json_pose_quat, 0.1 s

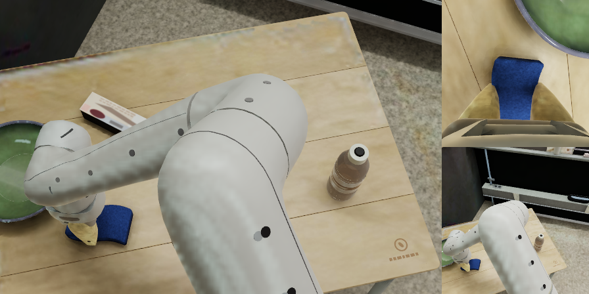R 467 296 21, 0 0 -100, 100 4 0, 64. Camera 155 23 1071, 42 4 -91, 9 -100 0
{"arm": {"position": [0.467, 0.296, 0.021], "rotation": [0.001, -0.691, -0.723, -0.001], "gripper": 0.064}}

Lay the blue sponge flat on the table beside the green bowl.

{"arm": {"position": [0.466, 0.296, 0.014], "rotation": [0.001, -0.692, -0.722, 0.001], "gripper": 0.024}}
